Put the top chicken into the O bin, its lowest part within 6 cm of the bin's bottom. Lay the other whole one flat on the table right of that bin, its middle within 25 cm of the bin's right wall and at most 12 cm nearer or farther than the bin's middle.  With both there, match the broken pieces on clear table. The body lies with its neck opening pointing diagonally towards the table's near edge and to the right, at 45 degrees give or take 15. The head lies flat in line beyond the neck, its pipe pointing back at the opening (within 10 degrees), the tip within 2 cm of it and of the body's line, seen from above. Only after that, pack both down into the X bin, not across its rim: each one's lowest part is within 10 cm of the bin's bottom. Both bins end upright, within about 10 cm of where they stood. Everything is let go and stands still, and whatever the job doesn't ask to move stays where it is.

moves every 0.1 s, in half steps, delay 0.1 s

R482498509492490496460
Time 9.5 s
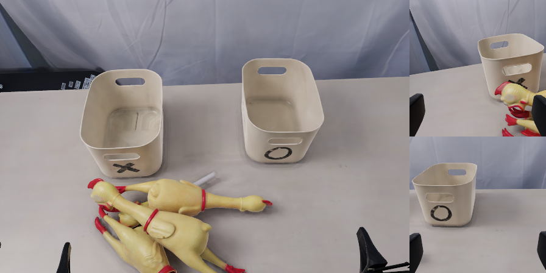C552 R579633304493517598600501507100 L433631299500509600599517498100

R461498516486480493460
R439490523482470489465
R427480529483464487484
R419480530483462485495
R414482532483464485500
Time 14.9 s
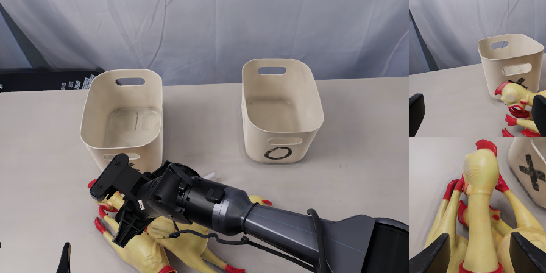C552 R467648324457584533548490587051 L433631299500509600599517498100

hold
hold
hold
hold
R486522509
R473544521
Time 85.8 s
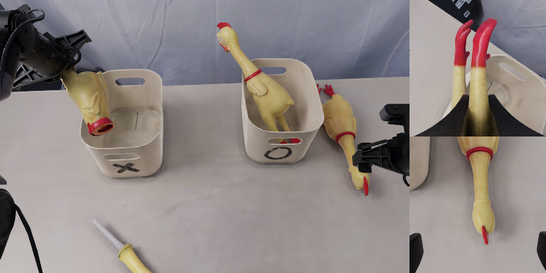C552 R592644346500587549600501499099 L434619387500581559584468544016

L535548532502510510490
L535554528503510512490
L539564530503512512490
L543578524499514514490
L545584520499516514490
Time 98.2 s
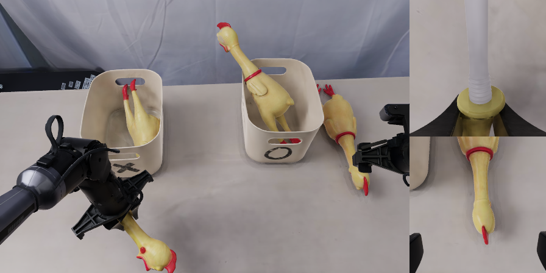C552 R592644346500587549600501499099 L462658323513599503574489566025

L462402588530512511490
L464406588530512511490
L466420583528512511490
L469432575524512511490
L476460547512508509490
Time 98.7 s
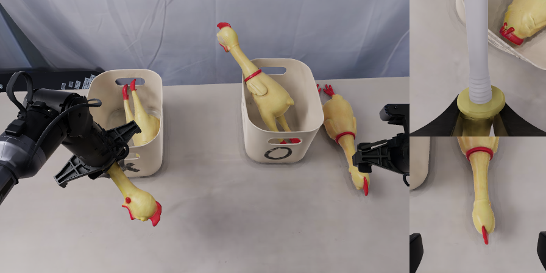C552 R592644346500587549600501499099 L457639341509596525579478557025

L481484523504504506490
L486498507
L488502503
L488502503
L488500503
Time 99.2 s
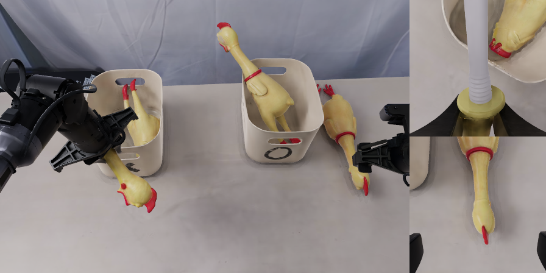C552 R592644346500587549600501499099 L456635345509596528581477554025

L488500503
L488500503
L488500503
L488500503
L490500504
L492500504
L494500502
L496500502
L496500502
L496500502
L496500502
L496500502
hold
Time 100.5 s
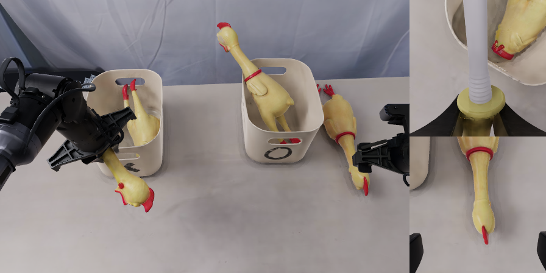C552 R592644346500587549600501499099 L454635345507596528581478554025

hold
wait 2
L495476528510504502490
L487452557520508505490
L482428583528510507490
L480418595532512507490
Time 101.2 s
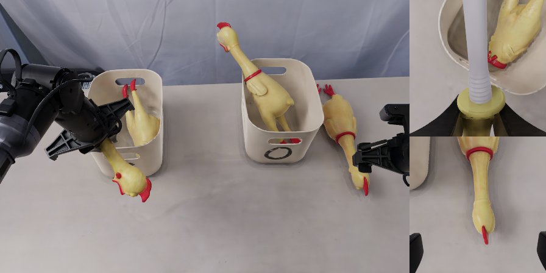C552 R592644346500587549600501499099 L453631352506594534583476551025

L477420601532514509490
L477426603532514509490
L481454597525516515490
L486480591519516519490
L490498578513516519490
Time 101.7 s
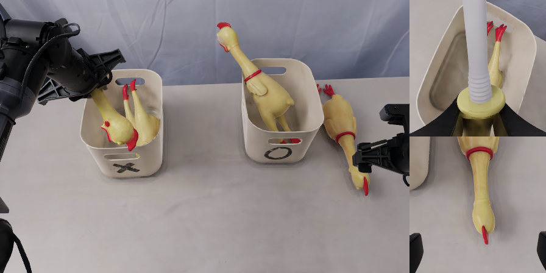C552 R592644346500587549600501499099 L449617373504585552589473537025

L497528562505516520490
L500550550499516524490
L503544532499512518490
L507550526499514518490
L513558523501516520490
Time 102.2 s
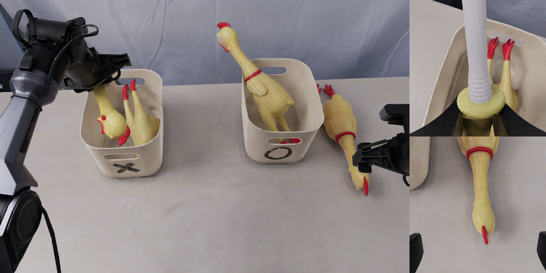C552 R592644346500587549600501499099 L446626384497586551595488527025

L515550519501514516490
L515562515499516518490
L513570513499516518490
L514552511501514514490
L514556511501514514490
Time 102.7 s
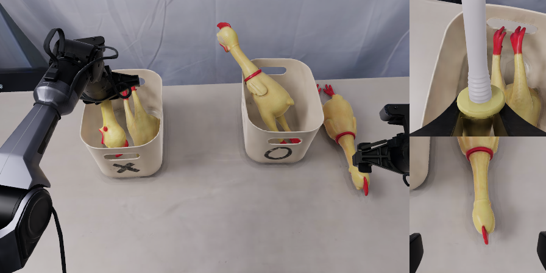C552 R592644346500587549600501499099 L447638386491587549598500519025

L514554509501514516490
L514546509501512514490
L514544509501512512490
L514538509502512510490
L512534509502510508490
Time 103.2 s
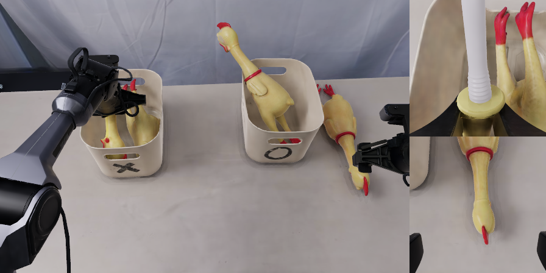C552 R592644346500587549600501499099 L447649387486586548599510511025

L514528507502510508490
L514520505502508506490
L514516505502506504490
L512516505502506502490
L512516505502506502490
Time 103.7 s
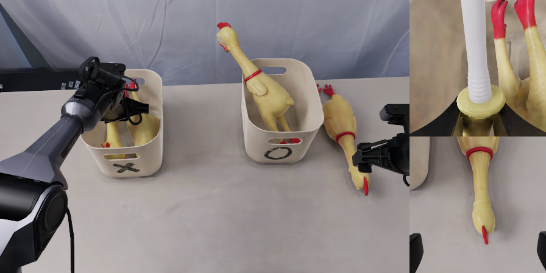C552 R592644346500587549600501499099 L447655387483586548599516507025

L512518503502506504490
L512518503502506504490
L514512503502506502526
L514506503504506500526
L514502503504504500520
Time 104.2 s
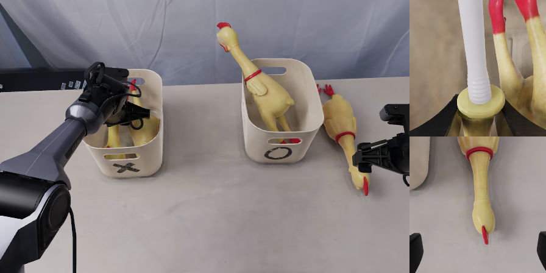C552 R592644346500587549600501499099 L447658387482586547598518505038

L512500503
L512498501
L512498501
L514498501
L514498501
L514498501
L512498501
L512498501
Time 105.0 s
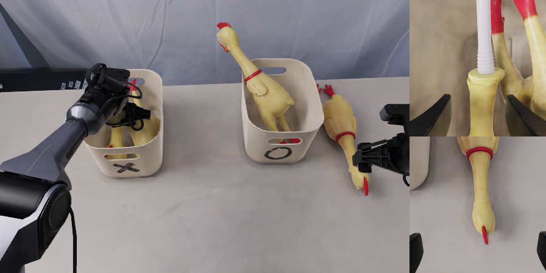C552 R592644346500587549600501499099 L447658388482586548598519504050

L510498500
L508498502
L508498502
L508496500
L508498500
L508498502
L508498502
L508496500
L508496500
L508498500
L512472493
L517446483
L514416467
L510396454
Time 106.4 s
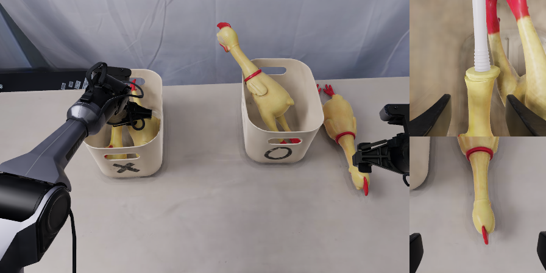C552 R592644346500587549600501499099 L449653386481586548598519504050

L503388444502500496540
L499390438500500496540
L495400436500502496535
L493408434498502498516
L493420440498502498505
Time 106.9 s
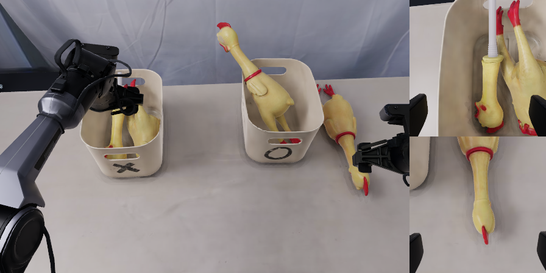C552 R592644346500587549600501499099 L447630375482585550598518504099

L493430444
L498454462
L501474480
L502488490
L504494494
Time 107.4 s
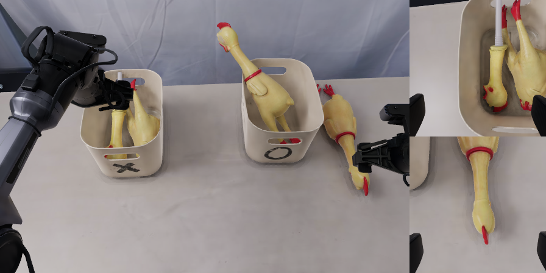C552 R592644346500587549600501499099 L446622369482585549598519503099

L504494494
L506494494
L504494494
L504494494
L504494494
L504494494
L504494494
L504494496
L502498498
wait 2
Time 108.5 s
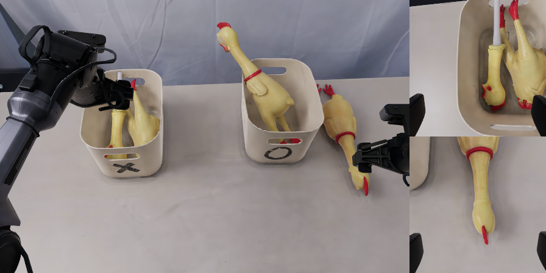C552 R592644346500587549600501499099 L446621368483585549598518503099

hold
hold
hold
hold
hold
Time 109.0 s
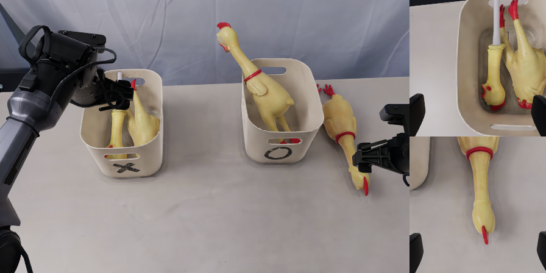C552 R592644346500587549600501499099 L446621368483585549598518503099

hold
hold
hold
hold
hold
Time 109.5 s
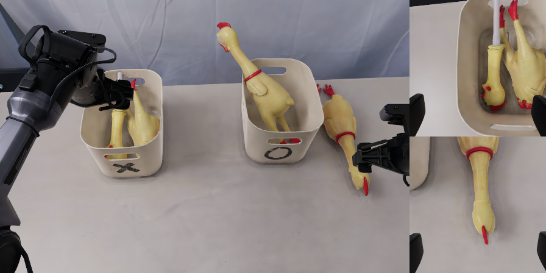C552 R592644346500587549600501499099 L446621368483585549598518503099

done
